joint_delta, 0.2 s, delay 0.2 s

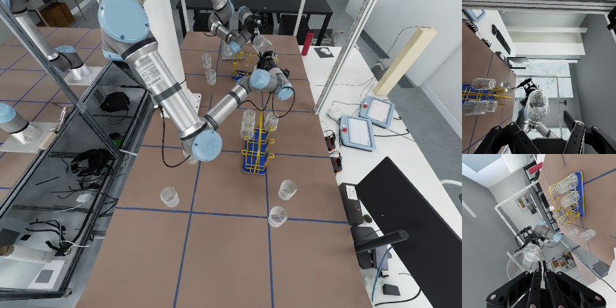R joints 58 -55 98 -141 223 2, 518 -94 454, -31 95 1, -49 -15 -86, 6. L joints -46 -126 -95 -185 -104 -122, 512 26 497, 30 -96 0, 0 0 100, 88. Camera 403 -1122 1004, -2 57 -82, 100 5 1

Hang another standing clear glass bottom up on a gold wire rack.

R507501498486526480494
